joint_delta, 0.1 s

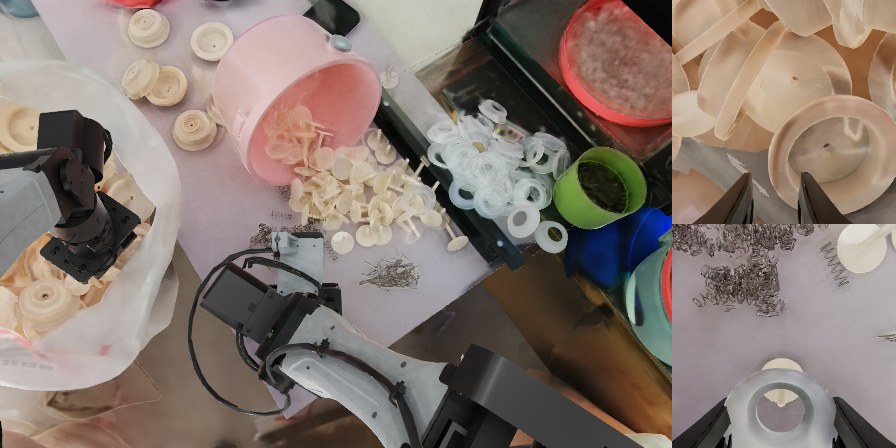R joints 52 110 54 -23 16 55, 249 11 69, 34 -3 -94, -8 -100 0, 49. L joints 1 115 70 -49 -12 -51, 332 271 94, -6 21 -98, 78 -60 -18, 24. Camera 154 -26 775, 27 -2 -96, -10 -99 0

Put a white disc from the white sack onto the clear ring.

R503517502506496504490 L499504499502500498499
